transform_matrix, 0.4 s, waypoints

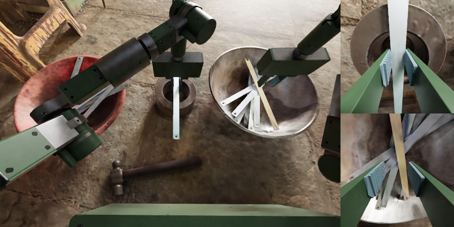R 565 -278 127, 10 -1 -99, 1 -100 1, 40. L 577 52 89, 1 0 -100, -1 -100 0, 21. Camera 226 71 579, 43 1 -90, 1 -100 0
right matrix: 0.994 0.008 0.105 0.565 0.009 -1.000 -0.009 -0.278 0.105 0.010 -0.994 0.127; gripper: 0.040
left matrix: 1.000 -0.011 0.009 0.577 -0.011 -1.000 0.001 0.052 0.009 -0.001 -1.000 0.089; gripper: 0.021

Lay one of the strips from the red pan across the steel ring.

right matrix: 0.996 0.014 0.087 0.568 0.015 -1.000 -0.008 -0.273 0.087 0.009 -0.996 0.125
left matrix: 1.000 -0.011 0.009 0.578 -0.011 -1.000 -0.001 0.052 0.009 0.001 -1.000 0.086; gripper: 0.000
